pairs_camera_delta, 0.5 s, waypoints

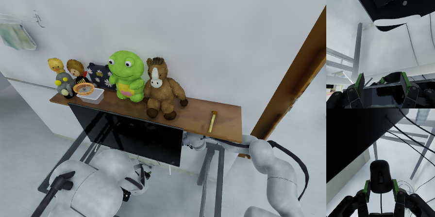R -3 311 1253, -89 43 16, -21 -69 70, 50. L -120 419 1127, 42 18 89, -74 -50 45, 78. Camera 1141, -3 -70 -71

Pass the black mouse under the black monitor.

R: position x=+0 y=-1 z=+0 rotation rx=+0.0 ry=-0.1 rz=+0.2 grip=-40 | L: position x=-19 y=-6 z=+25 rotation rx=-1.5 ry=-3.7 rz=-8.0
